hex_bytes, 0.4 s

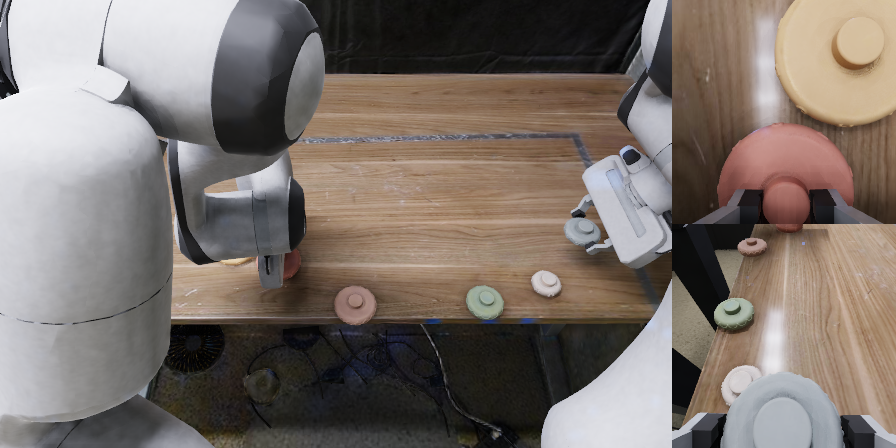R 442 676 517, -57 82 -1, -2 0 100, 62. L -110 750 516, 0 100 0, -1 0 100, 26. Camera 781, 0 79 62, 100 0 0

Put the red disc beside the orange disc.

800800800800800800BCF800800800800800800725
